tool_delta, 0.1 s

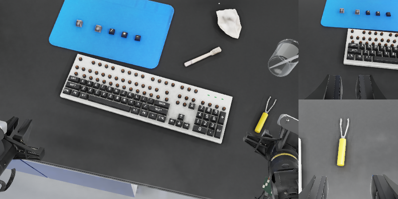R 298 838 226, 22 77 60, 91 5 -40, 37. L -278 769 242, 21 53 82, 97 -1 -24, 11. Camera 990, 0 93 36, 100 0 0

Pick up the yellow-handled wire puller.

R515494523494499503499 L550519511492501511499
